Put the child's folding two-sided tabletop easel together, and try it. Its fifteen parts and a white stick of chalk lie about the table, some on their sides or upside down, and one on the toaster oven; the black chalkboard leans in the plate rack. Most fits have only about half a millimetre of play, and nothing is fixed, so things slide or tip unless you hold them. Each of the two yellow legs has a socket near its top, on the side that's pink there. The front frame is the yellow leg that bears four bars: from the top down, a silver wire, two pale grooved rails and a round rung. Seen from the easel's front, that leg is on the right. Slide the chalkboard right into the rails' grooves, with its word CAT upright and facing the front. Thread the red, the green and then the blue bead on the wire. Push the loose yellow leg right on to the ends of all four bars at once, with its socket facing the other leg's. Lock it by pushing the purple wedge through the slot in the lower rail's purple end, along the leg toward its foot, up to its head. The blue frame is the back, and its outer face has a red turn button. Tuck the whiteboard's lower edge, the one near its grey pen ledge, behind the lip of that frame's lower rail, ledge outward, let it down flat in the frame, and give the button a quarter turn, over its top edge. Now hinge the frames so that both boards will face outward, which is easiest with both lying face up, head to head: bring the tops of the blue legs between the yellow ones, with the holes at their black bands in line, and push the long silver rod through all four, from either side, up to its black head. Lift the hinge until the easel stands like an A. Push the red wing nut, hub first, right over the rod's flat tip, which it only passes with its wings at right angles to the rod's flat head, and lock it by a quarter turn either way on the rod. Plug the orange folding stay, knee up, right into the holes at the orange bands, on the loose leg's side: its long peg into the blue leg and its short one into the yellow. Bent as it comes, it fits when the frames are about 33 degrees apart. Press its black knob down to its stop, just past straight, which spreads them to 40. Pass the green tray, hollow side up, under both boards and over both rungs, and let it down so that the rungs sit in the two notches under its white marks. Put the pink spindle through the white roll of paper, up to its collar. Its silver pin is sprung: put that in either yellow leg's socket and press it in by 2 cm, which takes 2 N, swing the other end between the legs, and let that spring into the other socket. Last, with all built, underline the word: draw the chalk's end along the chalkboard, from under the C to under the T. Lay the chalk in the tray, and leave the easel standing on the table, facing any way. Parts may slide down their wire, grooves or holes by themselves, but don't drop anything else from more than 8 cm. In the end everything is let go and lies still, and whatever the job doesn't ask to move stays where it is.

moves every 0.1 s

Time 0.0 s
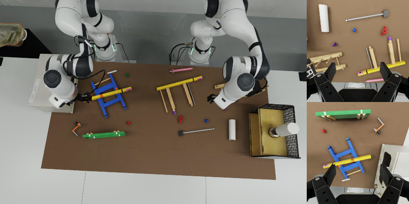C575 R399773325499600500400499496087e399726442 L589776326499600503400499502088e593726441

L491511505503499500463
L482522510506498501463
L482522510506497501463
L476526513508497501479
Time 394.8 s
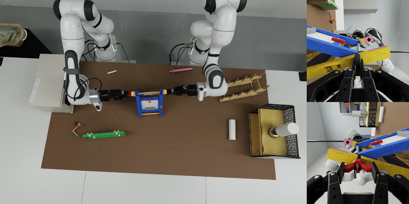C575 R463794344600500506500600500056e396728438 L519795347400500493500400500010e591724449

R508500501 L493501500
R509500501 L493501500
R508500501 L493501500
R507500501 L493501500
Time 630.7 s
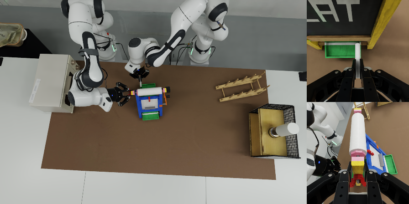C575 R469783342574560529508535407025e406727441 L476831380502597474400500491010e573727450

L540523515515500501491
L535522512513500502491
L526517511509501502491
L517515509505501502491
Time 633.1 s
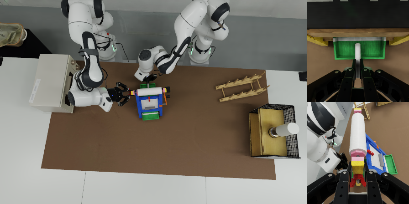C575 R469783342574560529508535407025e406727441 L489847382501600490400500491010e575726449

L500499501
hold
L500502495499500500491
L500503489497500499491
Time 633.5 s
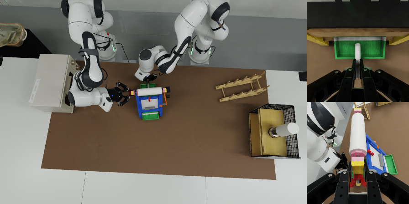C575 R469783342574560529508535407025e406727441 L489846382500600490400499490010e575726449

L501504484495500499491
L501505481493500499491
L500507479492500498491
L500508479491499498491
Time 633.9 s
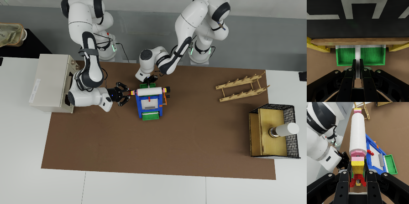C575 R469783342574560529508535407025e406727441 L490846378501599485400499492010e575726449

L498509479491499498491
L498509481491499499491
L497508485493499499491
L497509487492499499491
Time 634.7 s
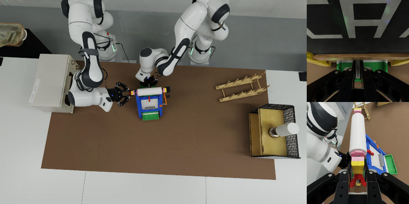C575 R469783342574560529508535407025e406727441 L491848371503595468400500491010e574727447

L494510499484499499491
L494511500483499499491
L494509500488499500491
L494507499493499501491
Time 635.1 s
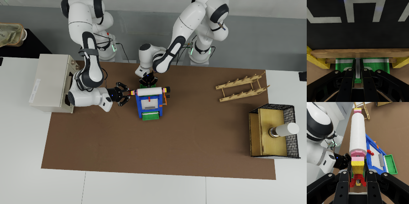C575 R469783342574560529508535407025e406727441 L491850372505589455400501491010e574727447

L494505497497499501491
L495504495
L495503495
L494503496
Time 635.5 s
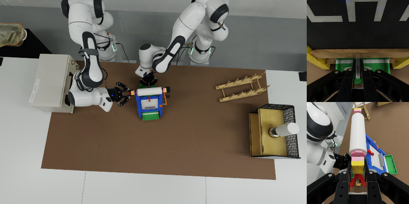C575 R469783342574560529508535407025e406727441 L491850371505589454400501491010e573727447

L494503497
L494503498
L495502498
L496500498
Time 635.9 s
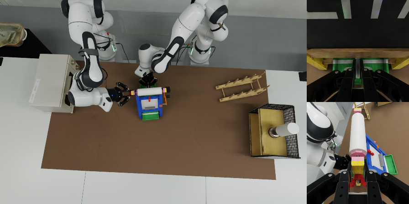C575 R469783342574560529508535407025e406727441 L490852371504588453400500491010e573727446

L498499498
hold
hold
hold
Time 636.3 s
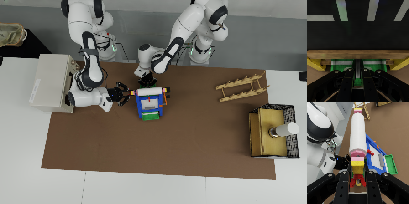C575 R469783342574560529508535407025e406727441 L489851371504588453400500491010e572728445

hold
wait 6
R500500500499500500514 L502500500500500499514
R500500500499500500512 L502500500500500499512
R500500500499500500512 L501500500500500499512
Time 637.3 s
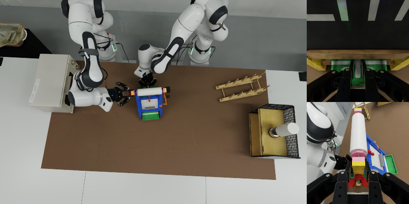C575 R469783342574560529509535407034e406727441 L490851371504588453400500490020e572728445

R499500500499501500506 L501500501
R498500499
R497500499
R498500498
R498500498
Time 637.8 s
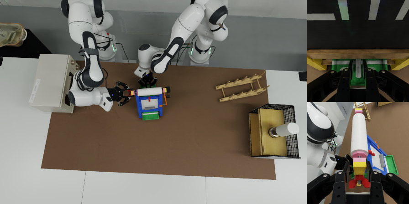C575 R469783343574560529509535407037e406727441 L490852371505588453400500490022e572728446

R498501498
R498501498
R499501499
hold
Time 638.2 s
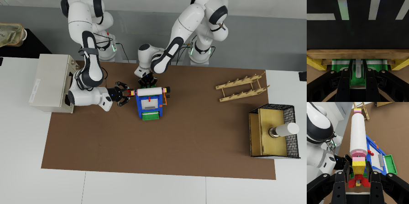C575 R469783342575560528508534406037e406727442 L490852371505588453400500490022e572728446

hold
R490492496 L499488506
R480485492 L499476512
R472477489 L499466518
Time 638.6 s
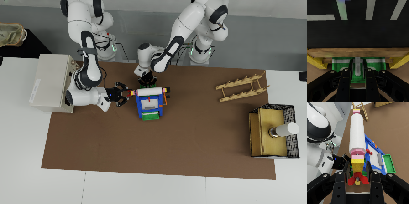C575 R466782341575560527506534406037e405727442 L489849372505588453400501491022e573727448

R467472488 L500459521
R464469487 L501456527
R462469485502497501500 L502457532
R456466481502497502500 L503457545
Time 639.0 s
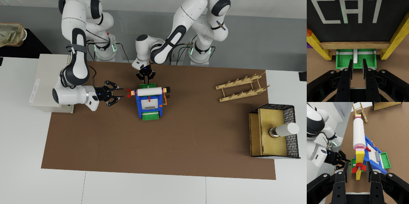C575 R455772339576559526506533406037e403727440 L487836379505588453400501491022e577725458

R450464477502497502500 L503457555
R455467477502497502500 L504462553
R461472478502497502500 L506468546
R478485483502497502500 L508481529
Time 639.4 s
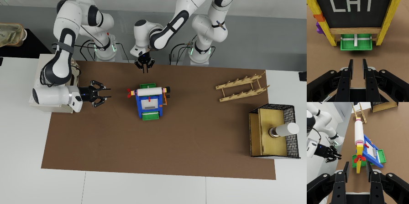C575 R441761335577559525506533406037e400729435 L485825393505588453400501491022e583723469

R491495488502497503500 L508492514
R500502492503497502500 L507501505
R503503495503497502500 L506505501
R502502496503497501500 L504505501
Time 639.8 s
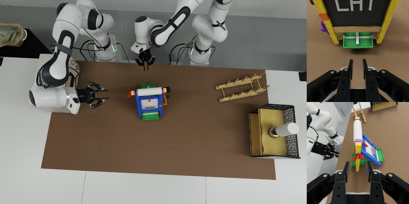C575 R439760332576560526506533406037e400731431 L486822396505587452400501492022e585723473

R501501497502497501500 L503504501
R500500497 L502502500
R499499497 L502501499
R499497498 L501500498
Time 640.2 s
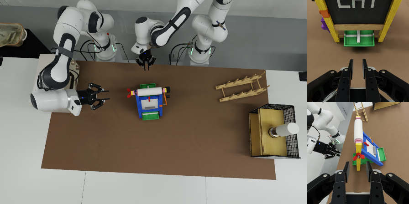C575 R439761332575560529508535407037e400733428 L487824397506588454400501490022e585723473

R499497499
R499498500
hold
hold
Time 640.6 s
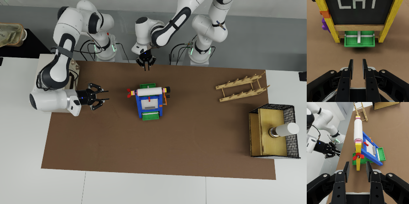C575 R439760331574560529508534407037e400734427 L488823396506588454400501490022e585723473

hold
hold
hold
hold
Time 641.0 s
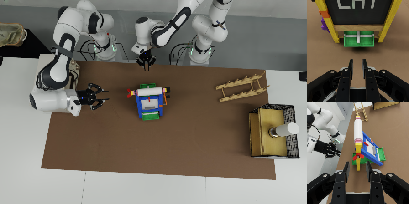C575 R439760331574560529508534407037e400734427 L487823396505588453400501491022e586723473

hold
hold
hold
hold
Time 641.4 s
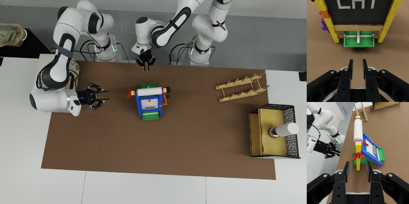C575 R439760331574560529508535407037e400734427 L487823396505588453400500491022e586723473

hold
hold
hold
hold
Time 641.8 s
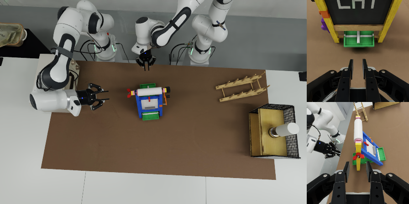C575 R439761332575560529508535407037e400734427 L487823396505588453400500491022e586723473

hold
hold
R501499501
hold
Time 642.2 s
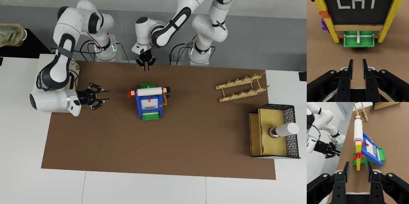C575 R439761332575560529508535407037e400734427 L487823396505588453400500491022e586723473

done
